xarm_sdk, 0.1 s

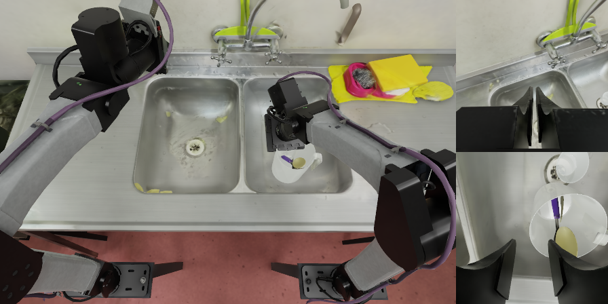R 351 -154 200, 34 1 -94, 8 -100 1, 44. L 496 138 433, 90 -34 -27, -35 -94 0, 4. Camera 55 -5 870, 38 0 -92, 1 -100 0
right.set_servo_cartesian([350.9, -154.1, 200.0, 179.1, -20.1, 5.0])
right.set_gripper_position(429)
left.set_servo_cartesian([495.6, 137.9, 433.0, -179.9, -74.3, -20.4])
left.set_gripper_position(37)

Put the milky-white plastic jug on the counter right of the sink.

right.set_servo_cartesian([349.3, -155.4, 200.2, 178.2, -19.3, 4.8])
right.set_gripper_position(421)
left.set_servo_cartesian([497.2, 137.8, 430.5, -180.0, -74.2, -20.2])
left.set_gripper_position(25)
